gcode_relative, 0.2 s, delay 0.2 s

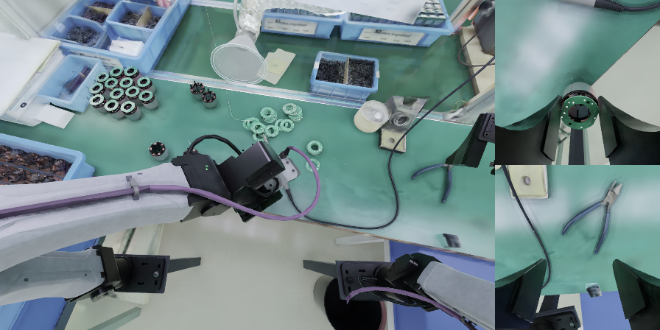R 242 -480 140, 47 -13 -87, -26 -97 0, 86. L 175 5 49, 23 -38 -90, -86 -52 0, 45. Camera 52 1 556, 39 3 -92, 3 -100 -2

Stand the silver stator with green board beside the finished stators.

T1 G91 G1 X0.0 Y0.0 Z0.0 A0.0 B0.0 C0.0 S87.0
T2 G91 G1 X21.9 Y18.2 Z6.0 A0.0 B0.0 C2.8 S0.0
